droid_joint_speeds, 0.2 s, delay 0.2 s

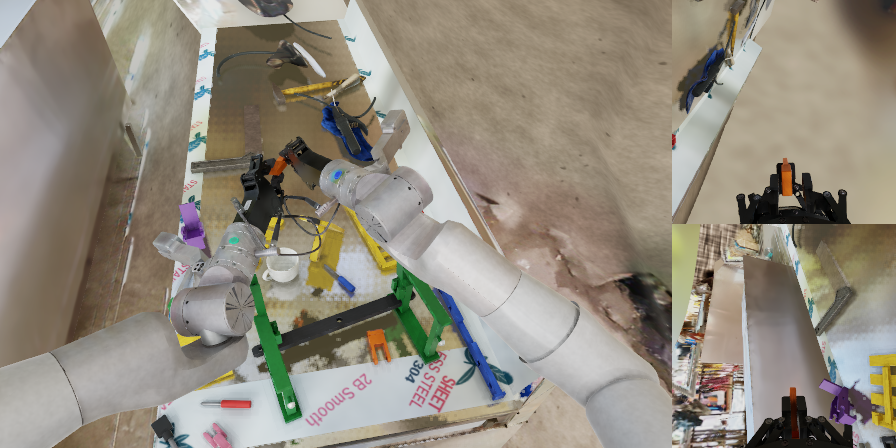R joints 73 9 -52 -69 131 -8 -44, 690 65 256, 84 46 -29, -12 -36 -93, 5. L joints -111 38 121 -98 131 -21 -33, 653 94 253, 95 -31 0, 12 36 93, 23. Camera 121 71 694, 68 -10 -73, -15 -99 0

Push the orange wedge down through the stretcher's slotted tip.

[0.01, -0.01, 0.00, 0.00, 0.00, 0.00, -0.02, 1.00, -0.10, -0.05, 0.14, 0.00, -0.11, 0.07, -0.07, 1.00]
